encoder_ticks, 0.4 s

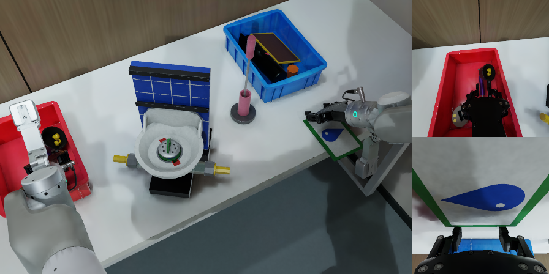R joints 71 46 -108 -75 -73 -3 27, 583 -292 17, 69 0 -72, 1 100 0, 49. L joints -63 19 68 -20 -69 17 -2, 729 333 55, 77 0 -64, -1 -100 -1, 23. Camera 151 252 830, 50 -26 -83, -46 -89 0
2853,2572,817,1199,1213,2015,2360,49,1337,2264,2817,1821,1258,2241,2025,23

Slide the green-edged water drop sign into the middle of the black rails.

2870,2583,819,1182,1219,1996,2368,49,1356,2346,2797,1656,1236,2287,2100,23
